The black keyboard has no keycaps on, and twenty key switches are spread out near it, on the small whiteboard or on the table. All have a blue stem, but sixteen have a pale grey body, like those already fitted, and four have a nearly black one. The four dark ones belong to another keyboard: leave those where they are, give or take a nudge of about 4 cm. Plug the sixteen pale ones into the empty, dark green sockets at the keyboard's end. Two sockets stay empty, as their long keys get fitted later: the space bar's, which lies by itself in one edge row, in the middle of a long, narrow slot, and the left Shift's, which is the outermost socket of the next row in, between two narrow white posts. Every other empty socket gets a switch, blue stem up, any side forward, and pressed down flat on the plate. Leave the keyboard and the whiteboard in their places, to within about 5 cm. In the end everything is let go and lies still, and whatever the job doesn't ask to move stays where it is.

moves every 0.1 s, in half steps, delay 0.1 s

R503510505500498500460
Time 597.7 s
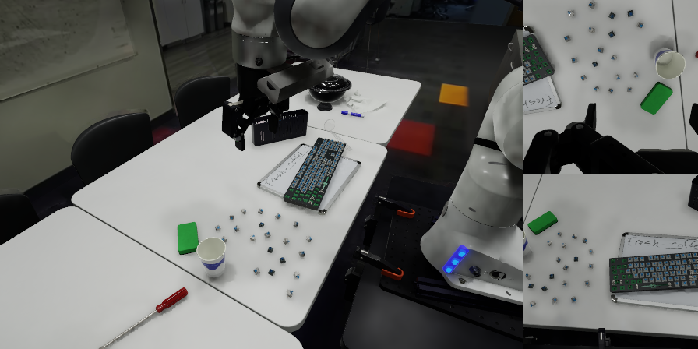C537 R496581381496599509427503432088e606470346

R503520509500498500460
R508546521501494503460
R511568533501490504460
R512564535501490504468
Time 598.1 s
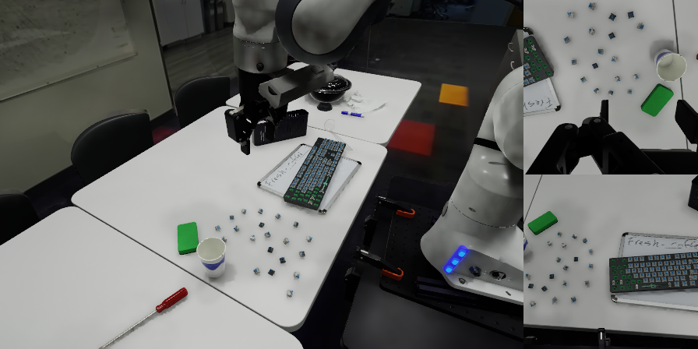C537 R497585381495599509427502431057e605470347

R514570542503490503477
R515574547503488503487
R513580550503488503500
R515588551503488503500
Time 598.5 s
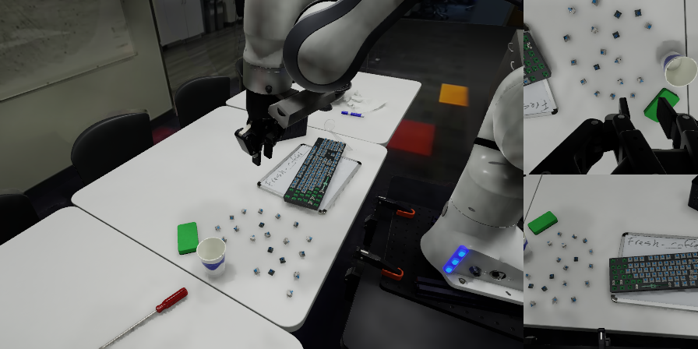C537 R499596386493599509430501429035e600470351

R515590553503488503500
R515590551503488503500
R515590551503488503500
R515592551503488503500
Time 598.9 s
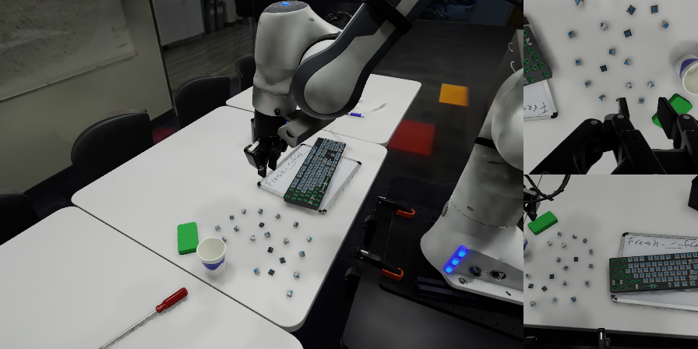C537 R502609392492599509433501426035e592471357

R514590548503486505500
R514592548501488504500
R513594546501490504500
R513592546501492504500
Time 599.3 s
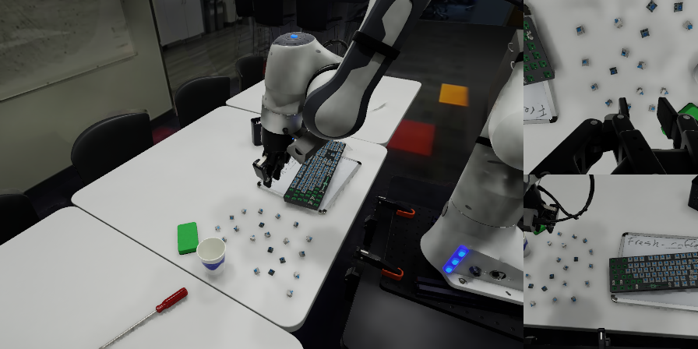C537 R505622399490599510438501422035e583473366

R510586541501492504500
R505576537501492504500
R496564532501494504500
R490548524
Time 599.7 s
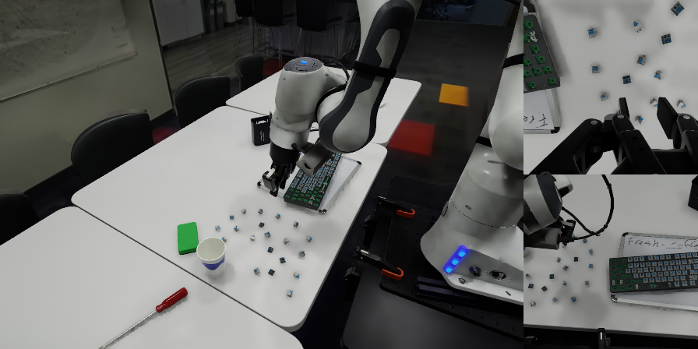C537 R509633404488599509441500420035e575478375

R488540519501496503500
R488532517
R490526518
R490522518501496503500
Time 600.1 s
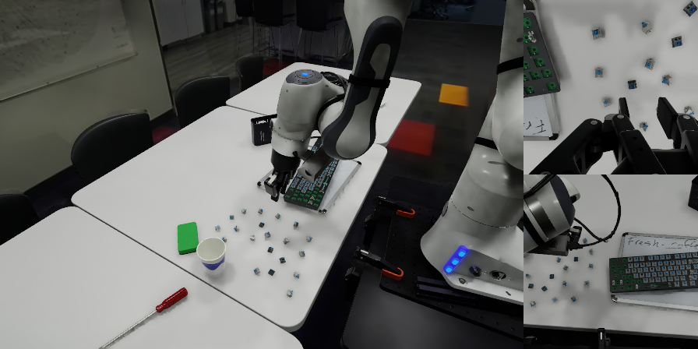C537 R509639405488599509442500419035e570481379

R492520518
R491516514
R493516515
R491516514503496503500
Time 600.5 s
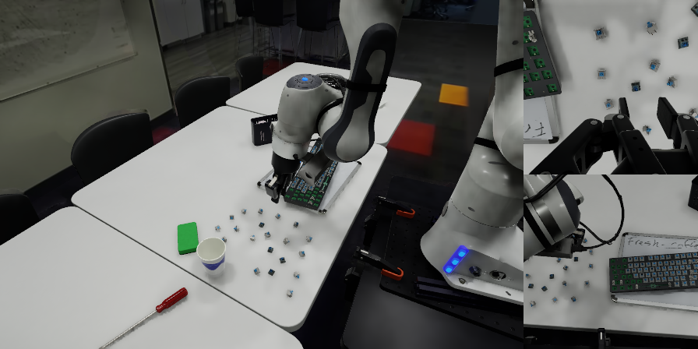C537 R509641407487599509442500418035e567483380

R492514512
R491510510
R489506507
R489502507
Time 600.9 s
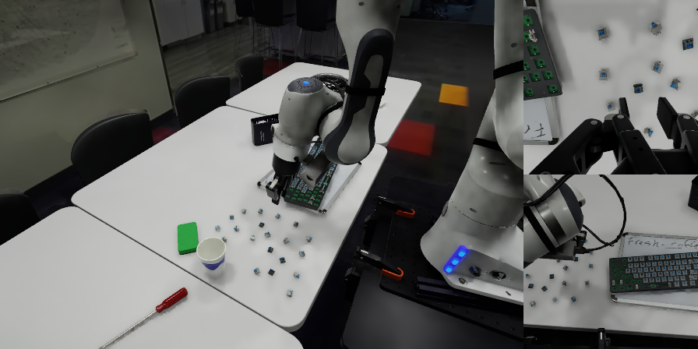C537 R509643407487599509443500418035e565484380

R491500510
R491500510
R493500508
R494502505
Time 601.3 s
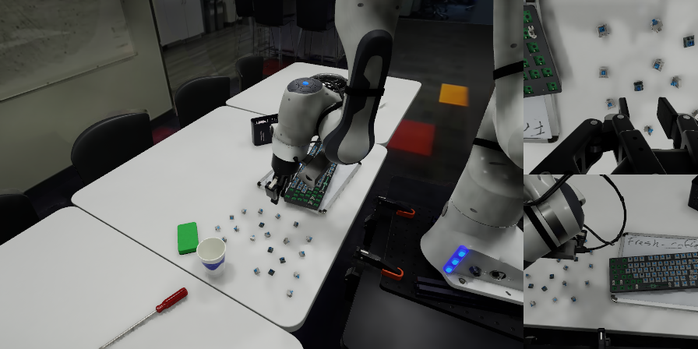C537 R508643408486599510444500417035e564485380

hold
hold
hold
hold
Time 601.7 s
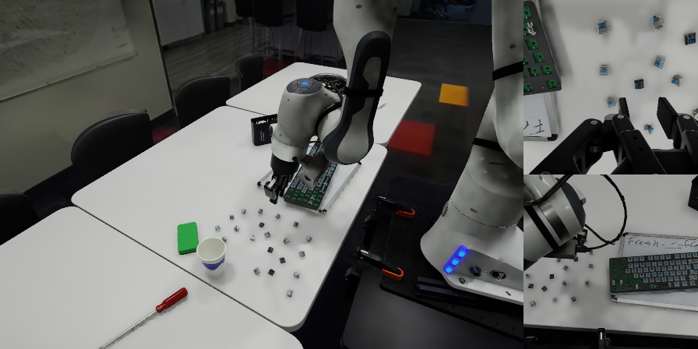C537 R508643408486599510444500417035e564485380

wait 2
R505508506
R507520511
R512546523
R516570530
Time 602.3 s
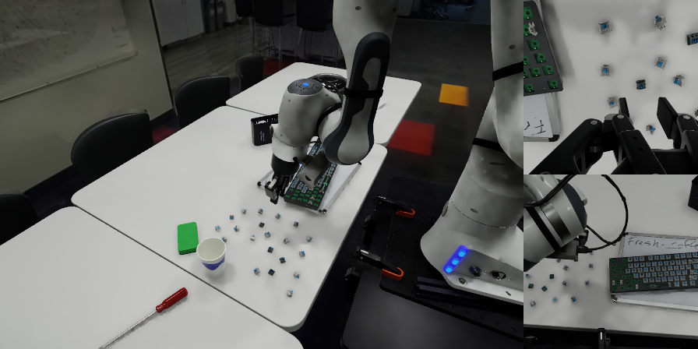C537 R509644410486598510443500418035e561487381

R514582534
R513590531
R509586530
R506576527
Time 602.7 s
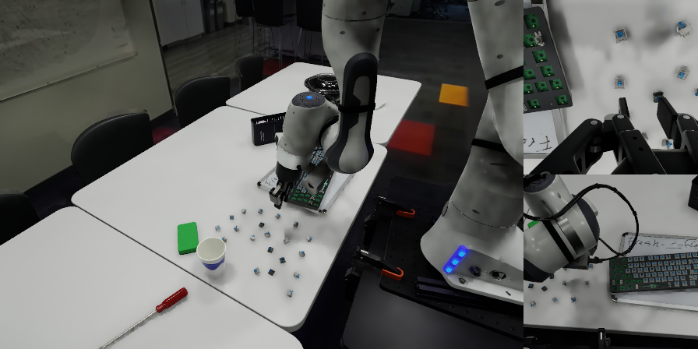C537 R512655414486599510443500418035e553495384

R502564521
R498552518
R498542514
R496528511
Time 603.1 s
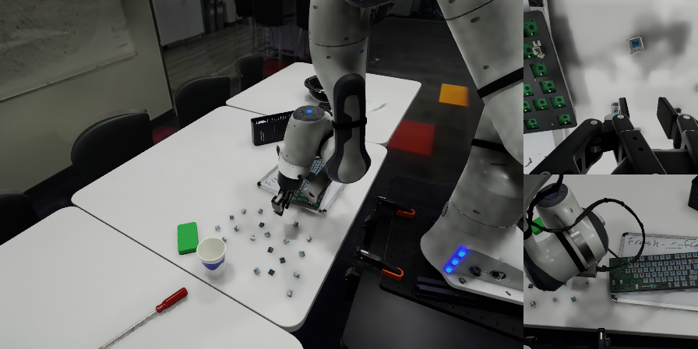C537 R513663416486599509444500417035e547503386

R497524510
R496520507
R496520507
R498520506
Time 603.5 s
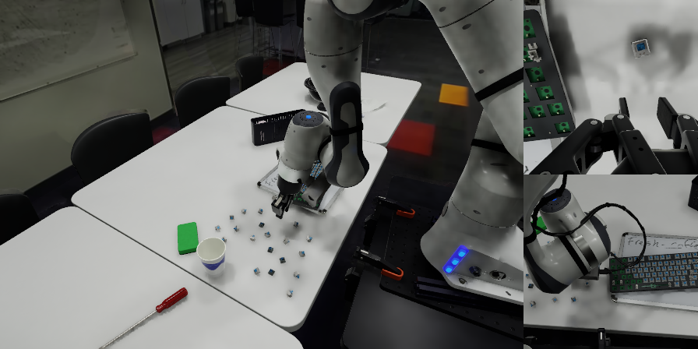C537 R513666416486599509444500417035e544506386

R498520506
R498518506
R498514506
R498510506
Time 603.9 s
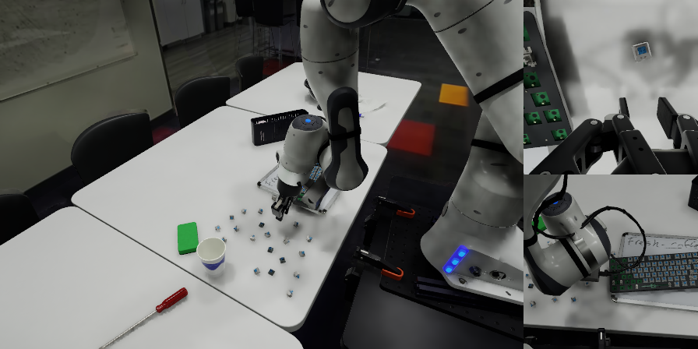C537 R513669416486599509444500417035e543508386

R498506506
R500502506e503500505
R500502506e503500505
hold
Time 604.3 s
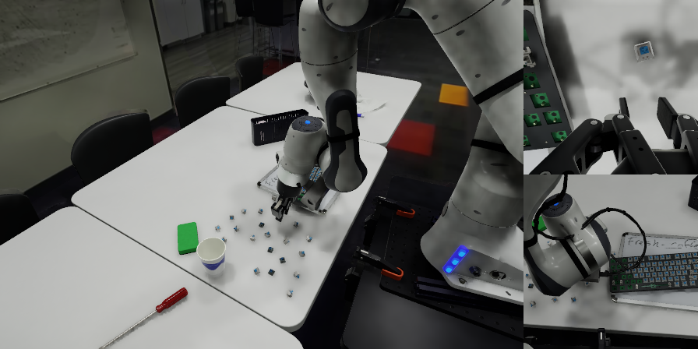C537 R512669418486598510444501417035e542509386

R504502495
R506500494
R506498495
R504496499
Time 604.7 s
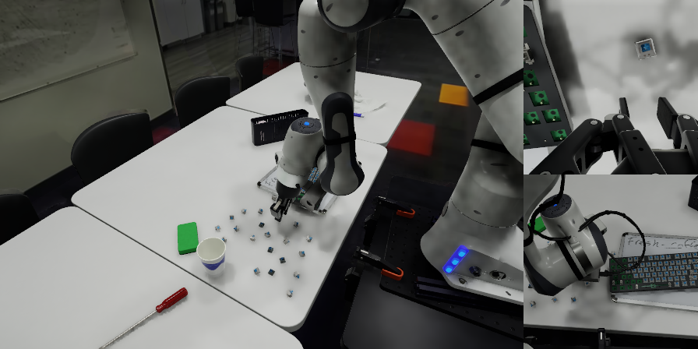C537 R512670417486598510444501417035e542509386

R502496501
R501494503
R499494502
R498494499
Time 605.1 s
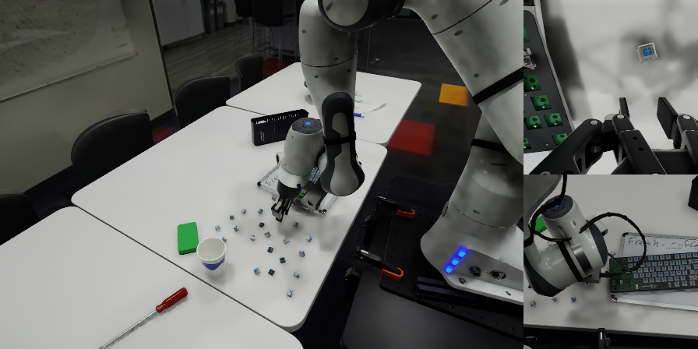C537 R513670417486599510444500417035e542509387

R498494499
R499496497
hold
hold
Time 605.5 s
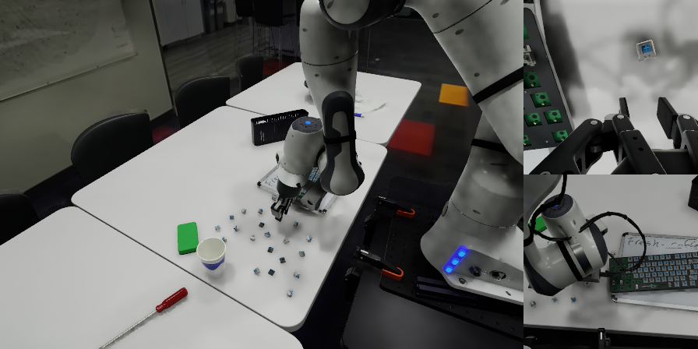C537 R512669417486598510444500417035e543509387

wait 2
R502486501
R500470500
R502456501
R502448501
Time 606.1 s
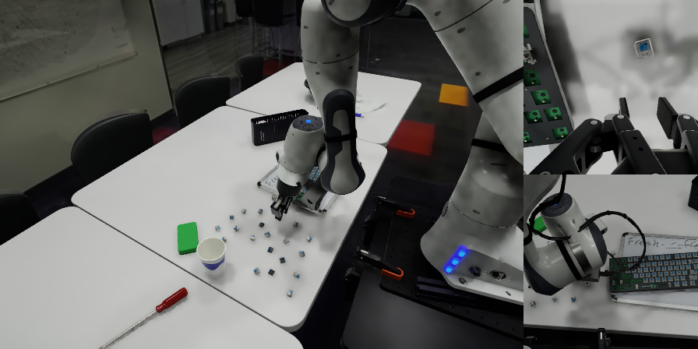C537 R512667417485598510443500418035e544506387

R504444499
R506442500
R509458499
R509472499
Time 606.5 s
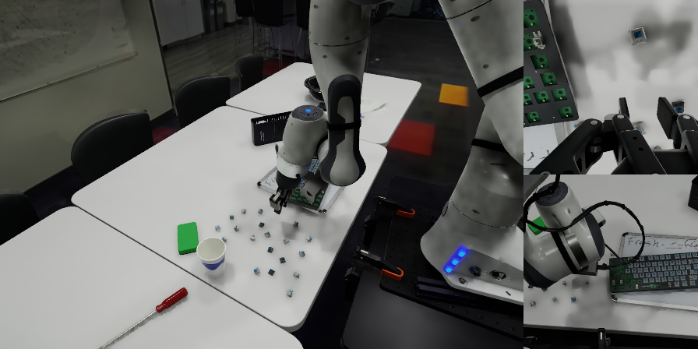C537 R511660417485598511443500418035e549501386

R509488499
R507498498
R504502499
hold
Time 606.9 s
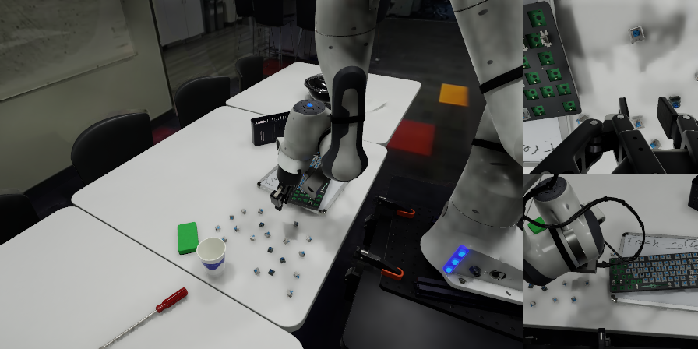C537 R512658417485598510443500418035e551498386

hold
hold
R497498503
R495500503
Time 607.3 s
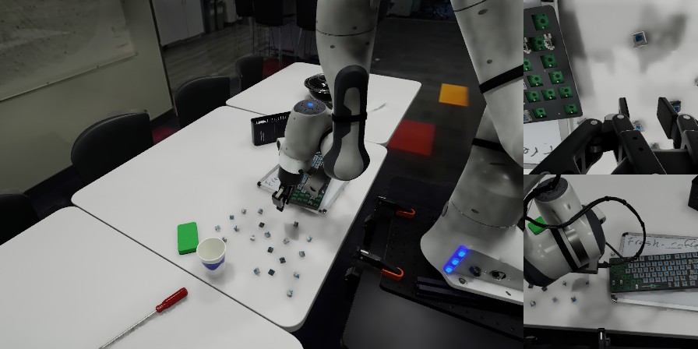C537 R513658417486599510444500417035e552498386

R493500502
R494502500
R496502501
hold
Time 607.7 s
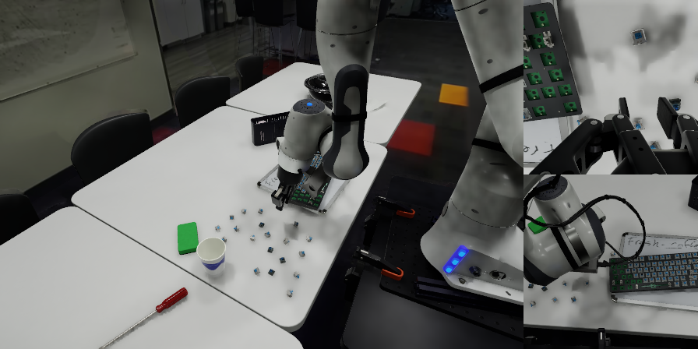C537 R512658417486599510444500417035e552498386

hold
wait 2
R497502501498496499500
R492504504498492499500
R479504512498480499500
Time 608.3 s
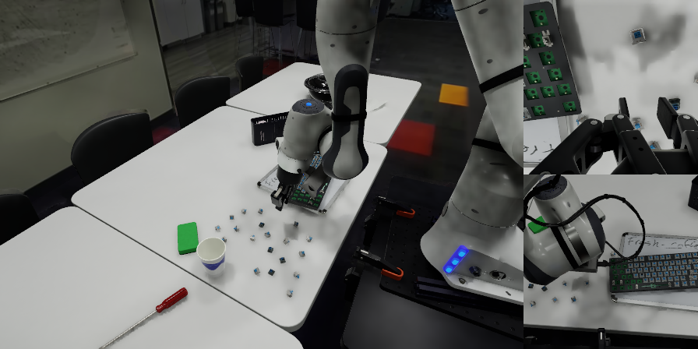C537 R512658417486599509445500417035e553498388

R471504520500470500500
R459504529500460500500
R452506533500456500500
R452514533499456502500
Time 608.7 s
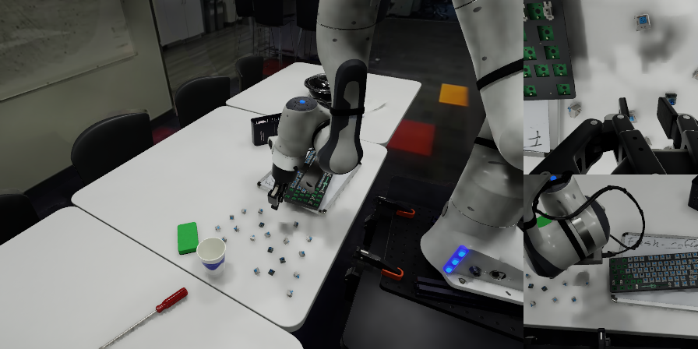C537 R507658419486599507458501409035e556499394

R453524529499458502500
R460536521499462504500
R465546510497468503500
R472552504497474501500
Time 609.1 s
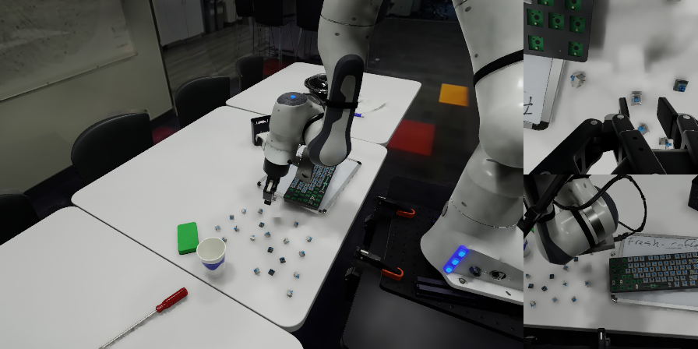C537 R502659424484599505475501403035e560502402

R477550499497482501500
R482542496497486501500
R488536492497490501500
R492532493497492501500
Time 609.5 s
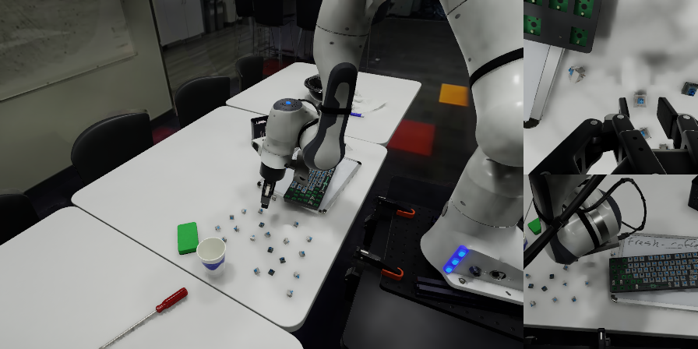C537 R500664425484599504481501402035e559506405

R494532492499494502500
R494530492499494502500
R496530492
R494526492
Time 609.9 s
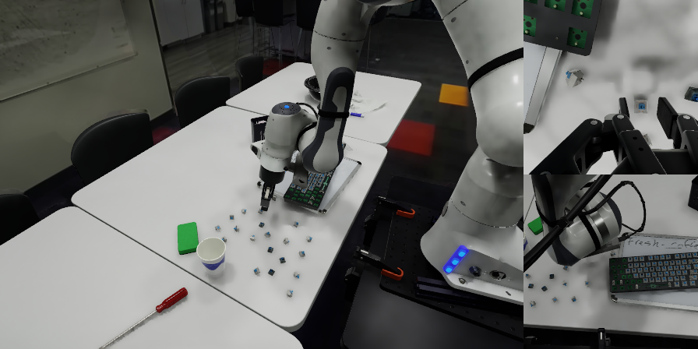C537 R500667425485599504481501402035e558508406

R494524494499496504500
R492518493498496506500
R492516493498496506500
R494514492498496506500
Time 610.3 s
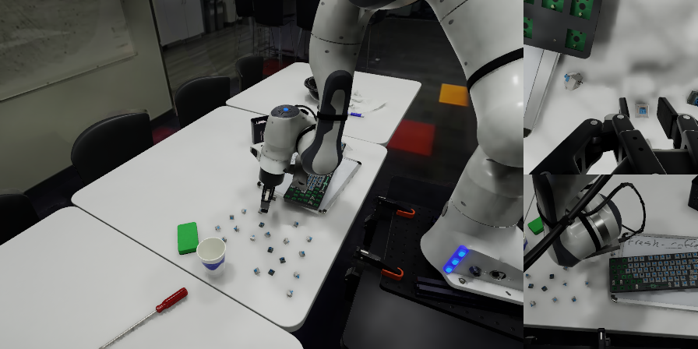C537 R500668425485599503482501402035e557510406

R494512492498496506500
R494512492498496506500
R496512492
R497512495
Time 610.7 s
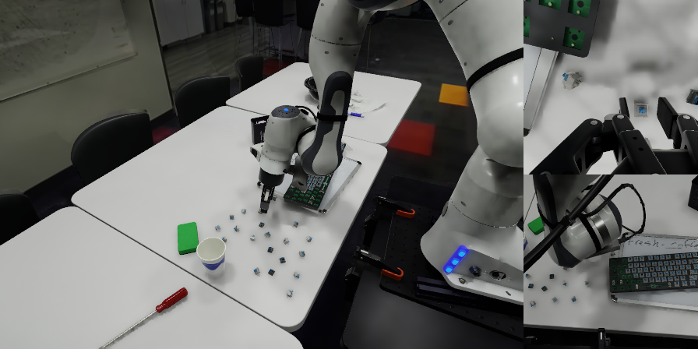C537 R499668425484599503482500402035e557510406

R497508495
R497504497
hold
hold
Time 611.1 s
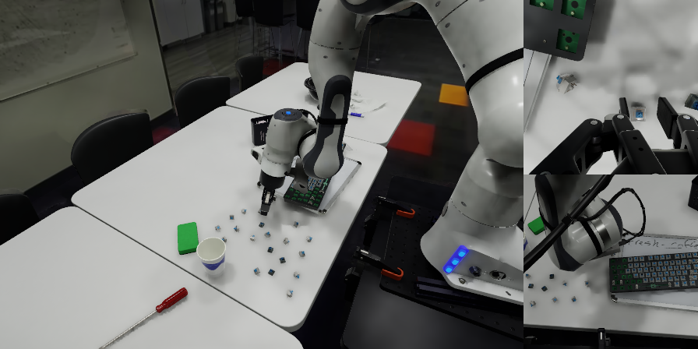C537 R499670424483598502484499401035e556512407

hold
hold
hold
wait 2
R497502501501502498487
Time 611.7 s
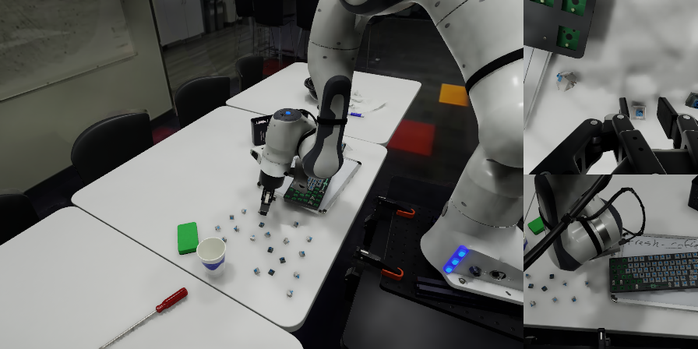C537 R499670424483598502484500401035e556512406

R495508503501502498487
R495508503501502498489
R496512501
R497518501
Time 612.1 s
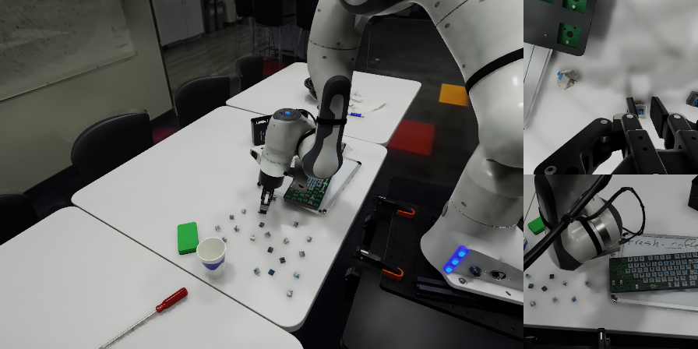C537 R498670424483598503484500401021e555512406

R498518499
R498518499
R498516499
R498514499
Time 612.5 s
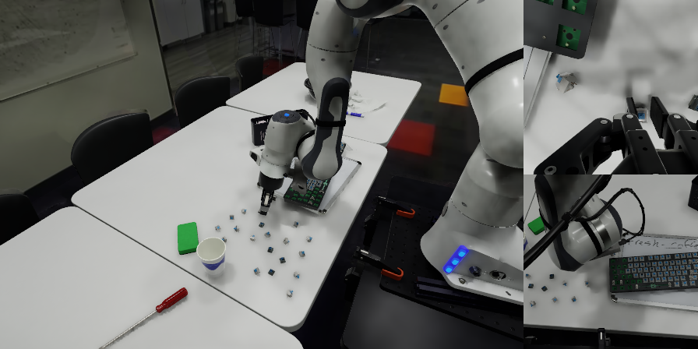C537 R499671424484599503485500401021e555513406

R498512499
R499512497
R497510497
R497508497
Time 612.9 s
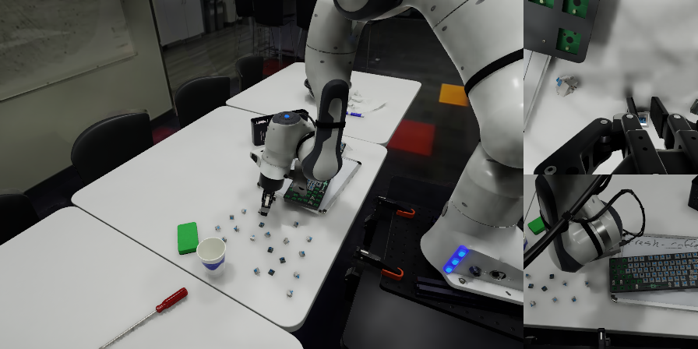C537 R499672424484599503485500401021e554513406

R494506498
R494508498
R496508499
R497506497
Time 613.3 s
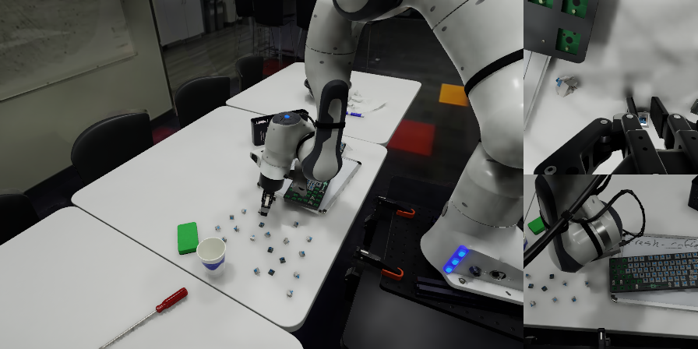C537 R499672424484599503484500401021e554514406

R497506497
R499506497
R499506497
R501500498
R503492499
R501486498500500500513
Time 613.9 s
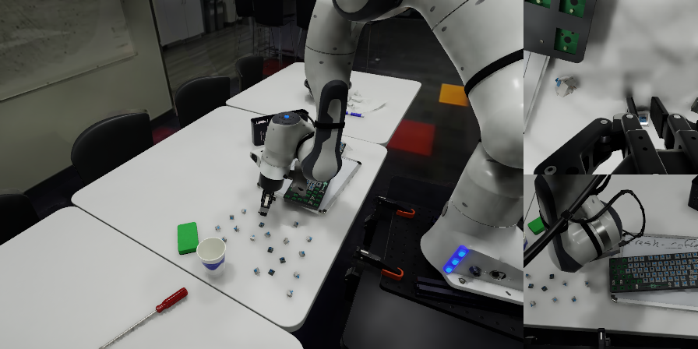C537 R499672424483599503483500401021e554514406

R500480500500500500513
R500480500500500500511
R500478500
R500478500
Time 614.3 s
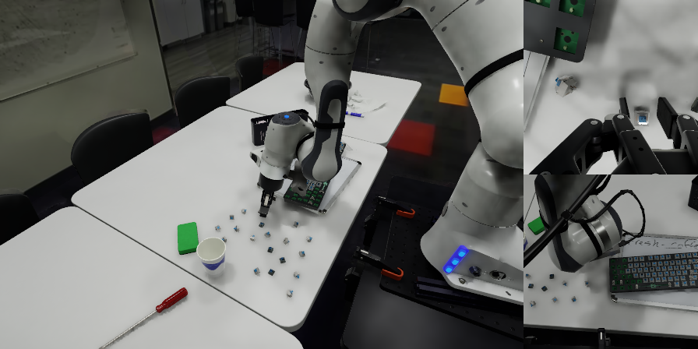C537 R498672424483599503483500401034e554514406

R502478501
R502478501
R504480501
R506480500
R511486499
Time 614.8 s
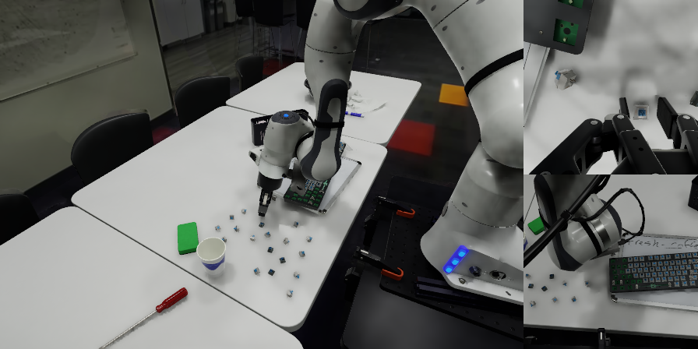C537 R497671425482598503483500401034e554513406

R513492498
R512496495
R508500496
R503502497
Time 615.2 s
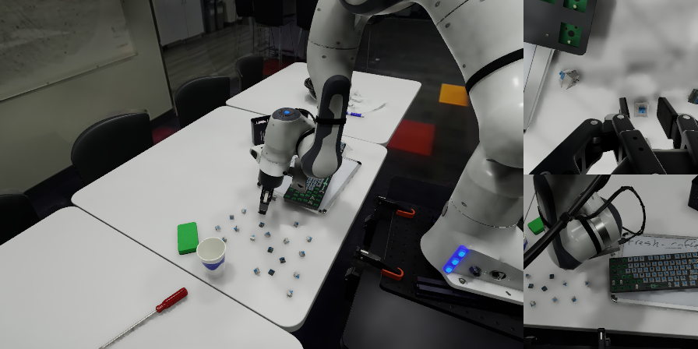C537 R499669425483599503482500402034e555511406

hold
hold
hold
hold
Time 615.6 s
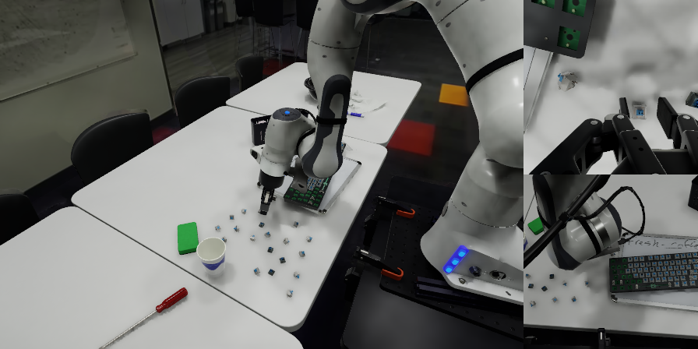C537 R499669424484599503483500401034e556511406

R499502502500500500472
R500502500500500500472
R500502500500500500475
R500502500500500500485
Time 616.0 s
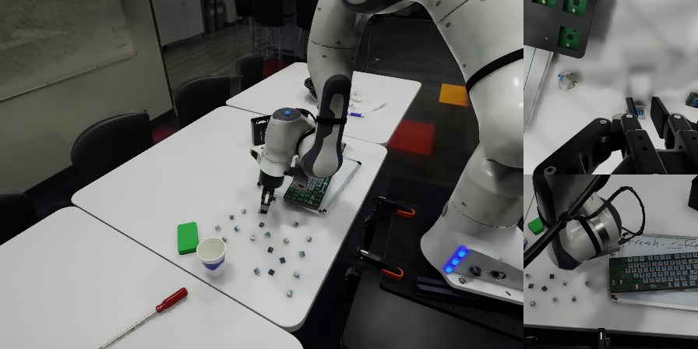C537 R499669424484599503483500401013e556511406

R500502500500500500494
hold
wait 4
R500502500500500500494
R500500500500500500494
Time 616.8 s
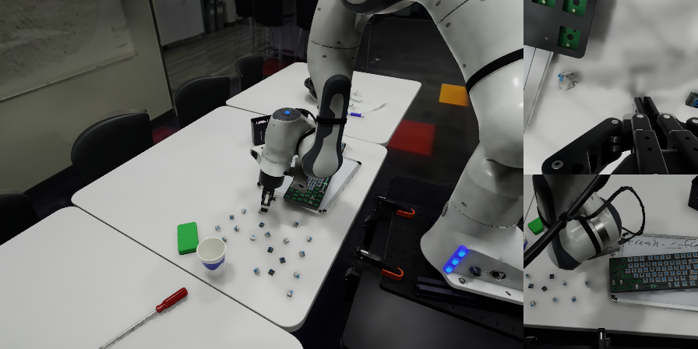C537 R499669424484599503483500401005e556511406

R500500500500500500495
hold
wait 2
R500460500
R500418500
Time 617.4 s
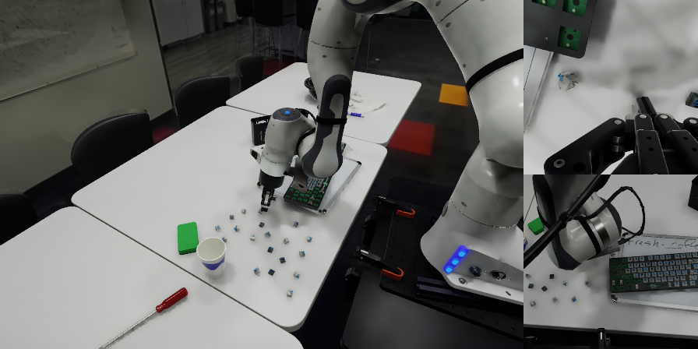C537 R499669424484599503483500401002e558509406

R509394505499502496498
R526382510499504491498
R559406521496510480498
R585436525494514471498
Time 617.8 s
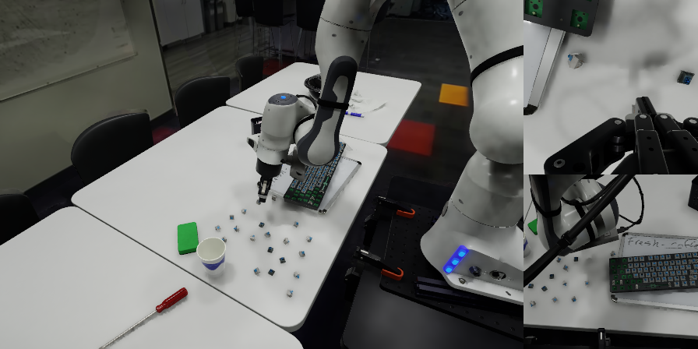C537 R499657426487599502481500402002e566502407

R598464527493514468498
R598480527493514468498
R585486523493512475498
R583488524495512475498
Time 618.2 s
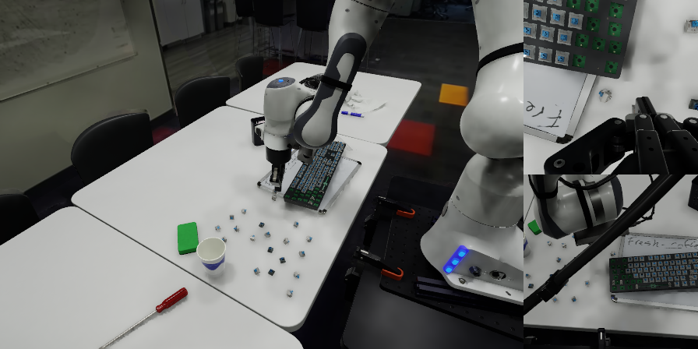C537 R514654432504600500474501403002e574497407

R584488526496514474498
R576486526497512476498
R576486532497512476498
R580486540498514474498
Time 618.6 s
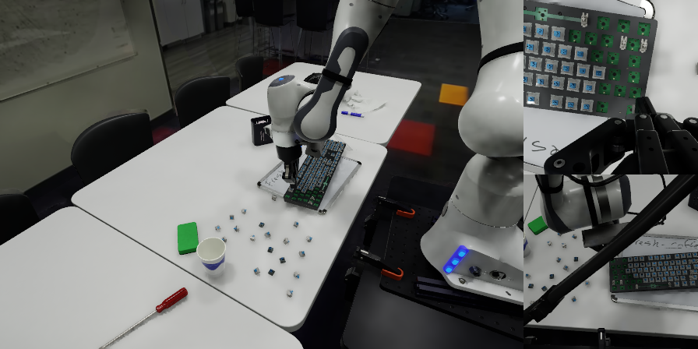C537 R526654434518598497469502405002e576496407

R573488542499512477498
R568494543500512475498
R561498540501512477498
R548502534500512479498
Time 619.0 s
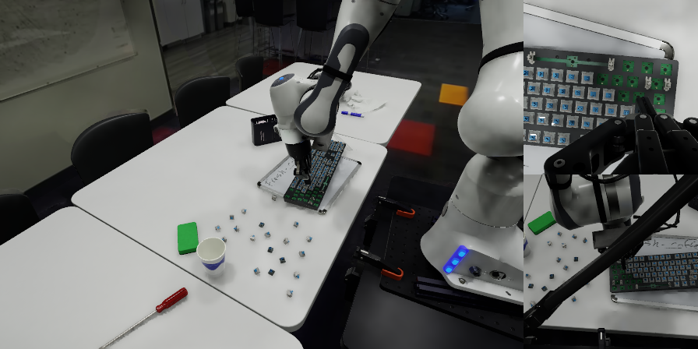C537 R538653439531595495464506407002e577495407

R537510528501510484498
R526516523500510485498
R517520520502508488498
R511520518501508490498
